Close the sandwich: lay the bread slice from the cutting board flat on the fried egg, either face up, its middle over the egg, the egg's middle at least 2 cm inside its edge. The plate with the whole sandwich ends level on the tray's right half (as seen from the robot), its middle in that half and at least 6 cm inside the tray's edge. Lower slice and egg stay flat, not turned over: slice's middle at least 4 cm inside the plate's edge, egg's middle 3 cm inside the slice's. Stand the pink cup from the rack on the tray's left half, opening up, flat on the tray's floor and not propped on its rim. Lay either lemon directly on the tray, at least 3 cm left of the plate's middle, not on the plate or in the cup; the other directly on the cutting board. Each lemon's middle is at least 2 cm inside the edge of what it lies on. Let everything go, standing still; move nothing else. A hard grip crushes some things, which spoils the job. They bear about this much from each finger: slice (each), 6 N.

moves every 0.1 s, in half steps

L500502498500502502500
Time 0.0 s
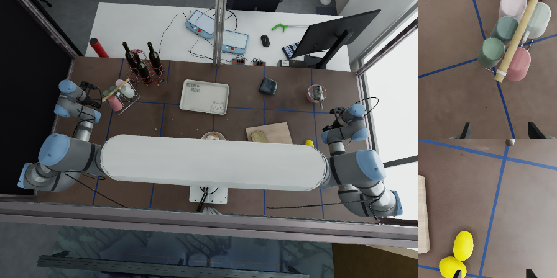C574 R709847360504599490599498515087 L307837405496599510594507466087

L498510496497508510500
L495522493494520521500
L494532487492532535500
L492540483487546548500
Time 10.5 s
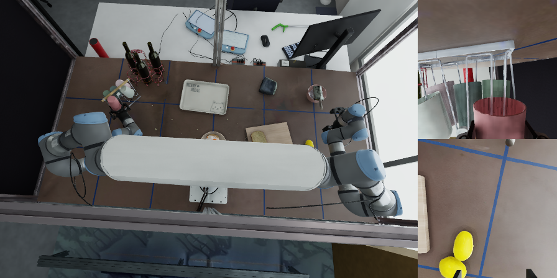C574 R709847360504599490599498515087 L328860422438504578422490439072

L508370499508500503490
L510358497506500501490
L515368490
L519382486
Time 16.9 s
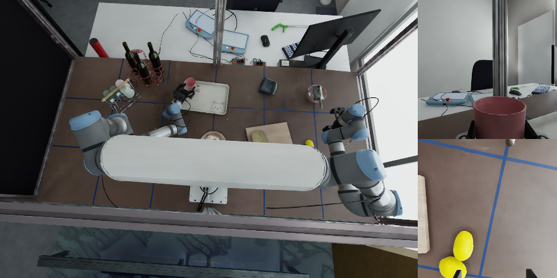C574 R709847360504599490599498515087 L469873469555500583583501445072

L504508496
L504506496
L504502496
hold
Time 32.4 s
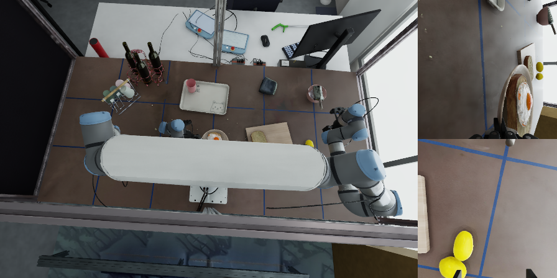C574 R709847360504599490599498515087 L492874353581557489557418492005

L498496504
L498496504
L498498504
hold
hold
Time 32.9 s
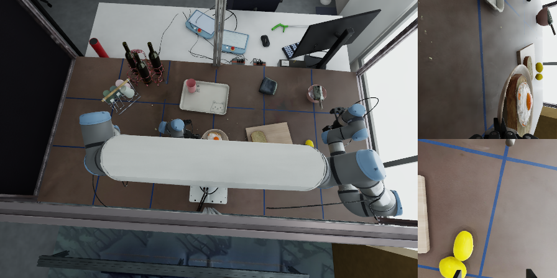C574 R709847360504599490599498515087 L492873354581557489557418492005

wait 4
L506504536500492502494
L517510633500472504494
L525506769501446506494
L523504753500450504494
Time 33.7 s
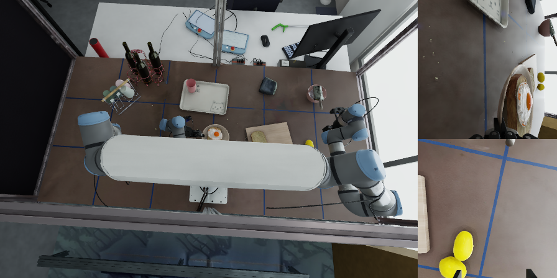C574 R709847360504599490599498515087 L494874367581559497559419497005

L515500704500460502494
L505480777500448502494
L503480717500458500494
L489454813500440498494
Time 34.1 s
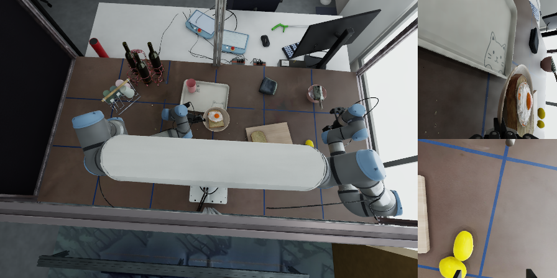C574 R709847360504599490599498515087 L495873397579559513559420509005

L488458749500452498494
L474438789502446496494
L478448714502460496494
L476446692502464496494
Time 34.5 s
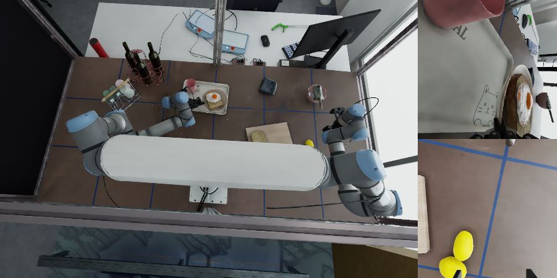C574 R709847360504599490599498515087 L493868428576558529555419521005

L482460629502476498494
L489474582502484498494
L493484547500490498494
L499492524
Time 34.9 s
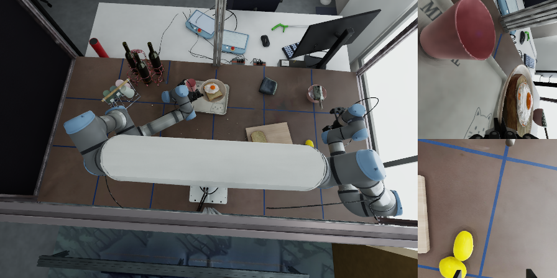C574 R709847360504599490599498515087 L491864440574558535552418525005

L499494512
L501496506
L500498504
hold
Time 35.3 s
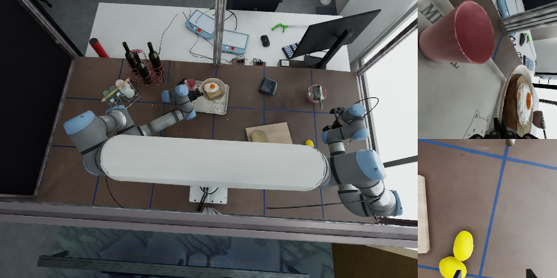C574 R709847360504599490599498515087 L491863441574557536551418526005

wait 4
L502526500498500504494
L502584502495500513494
L502640498490500521494
L501654494489502523494
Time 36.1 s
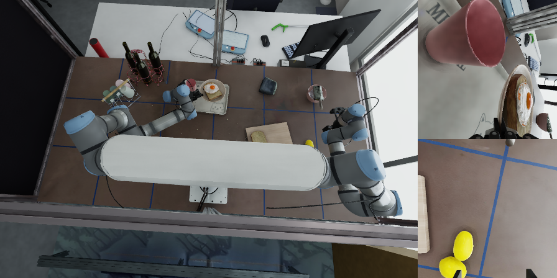C574 R709847360504599490599498515087 L491871442571561535555421527005

L501624492490502519494
L501582492493502513494
L501546492497502508494
L501524492
